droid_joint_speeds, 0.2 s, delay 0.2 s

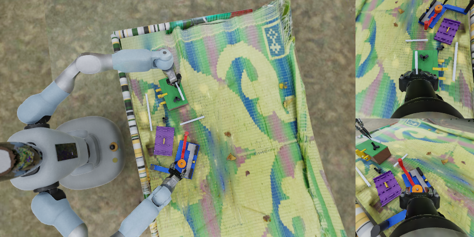R joints 53 42 -109 88 101 -23 -6, 620 -222 81, 45 34 -83, 59 -81 -1, 65. L joints -42 -62 95 -39 -50 8 65, 707 254 123, 18 -29 -94, -98 -16 -14, 10. Camera 634 -57 1429, 2 9 -100, 97 -22 0

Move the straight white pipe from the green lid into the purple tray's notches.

[0.00, 0.00, 0.00, 0.00, 0.00, 0.00, 0.00, 0.36, -0.01, -0.20, -0.37, -0.17, 0.28, 0.16, 0.23, 1.00]
